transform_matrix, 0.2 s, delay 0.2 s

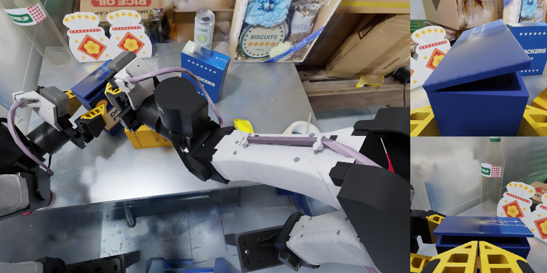R 340 95 197, 70 71 -10, 72 -70 1, 0. L 355 162 128, 74 -67 -8, -67 -74 -1, 50. Camera 59 -8 551, 40 -15 -91, -16 -98 9
right matrix: 0.064 0.716 0.696 0.340 0.084 -0.698 0.711 0.095 0.994 0.012 -0.105 0.197; gripper: 0.000
left matrix: 0.058 -0.670 0.740 0.355 -0.062 -0.742 -0.668 0.162 0.996 -0.007 -0.085 0.128; gripper: 0.050

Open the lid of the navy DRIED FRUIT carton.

right matrix: 0.081 0.716 0.693 0.349 0.101 -0.698 0.709 0.098 0.992 0.012 -0.129 0.175
left matrix: 0.058 -0.671 0.739 0.355 -0.063 -0.741 -0.668 0.162 0.996 -0.008 -0.085 0.128; gripper: 0.039
